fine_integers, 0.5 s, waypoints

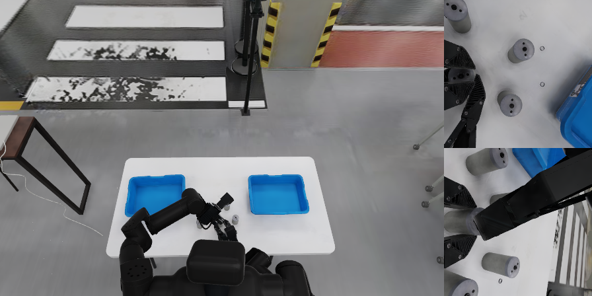R 391 -18 39, 80 36 -47, 41 -91 0, 35. L 399 -18 82, 23 -25 -94, -76 -65 -1, 19. Camera -91 -1 1458, 56 -2 -83, -1 -100 1
39064,-1759,3856,-24659,-5355,-14828,3457,39936,-1784,8219,26963,-12338,4814,1893

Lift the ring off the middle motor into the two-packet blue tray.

39067,-1714,3877,-24655,-5371,-14845,2722,39853,-1739,8962,26907,-12357,4851,1916
